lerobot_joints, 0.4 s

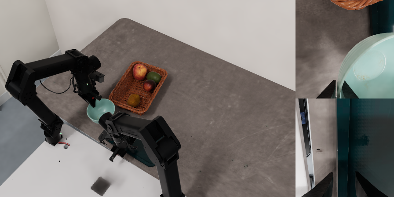R joints 75 106 67 -48 11 -15, 122 4 20, 17 -1 -99, 98 -2 17, 23. L joints -8 76 54 -68 16 4, 190 230 95, -6 -26 -96, -18 -94 27, 4. Camera -364 -411 1154, 53 34 -78, 54 -84 0
{"right_j1.pos": 74.6, "right_j2.pos": 105.7, "right_j3.pos": 66.5, "right_j4.pos": -48.5, "right_j5.pos": 10.5, "right_j6.pos": -14.5, "right_grip.pos": 26, "left_j1.pos": -7.7, "left_j2.pos": 75.8, "left_j3.pos": 53.8, "left_j4.pos": -68.1, "left_j5.pos": 15.9, "left_j6.pos": 4.3, "left_grip.pos": 5}

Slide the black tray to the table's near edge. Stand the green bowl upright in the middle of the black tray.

{"right_j1.pos": 74.7, "right_j2.pos": 102.7, "right_j3.pos": 69.2, "right_j4.pos": -54.8, "right_j5.pos": 10.7, "right_j6.pos": -13.7, "right_grip.pos": 27, "left_j1.pos": -7.7, "left_j2.pos": 75.8, "left_j3.pos": 53.8, "left_j4.pos": -68.1, "left_j5.pos": 15.9, "left_j6.pos": 4.3, "left_grip.pos": 0}
